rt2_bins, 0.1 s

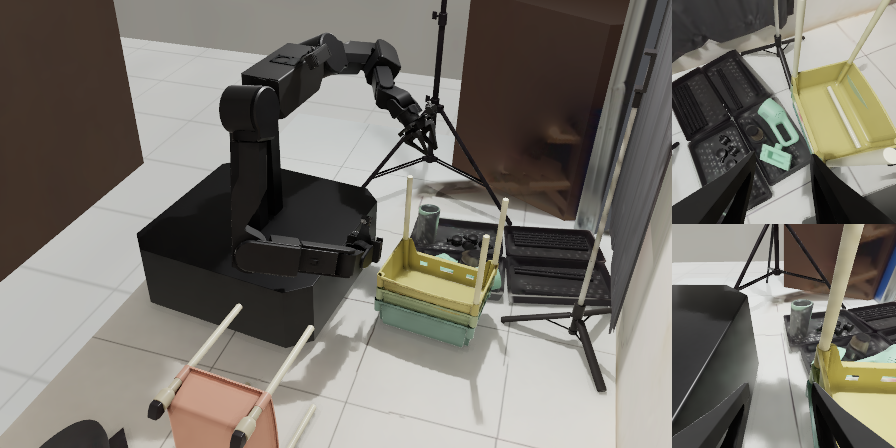R 378 19 252, -2 97 -23, 100 2 0, 48. L 462 248 466, 70 -25 -67, -34 -94 0, 43. Base. Camera 945 -1485 1403, -34 75 -56, 91 42 0

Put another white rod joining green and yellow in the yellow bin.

0 128 128 128 128 128 128 130 128 128 128 128 128 128 143 131 130 128
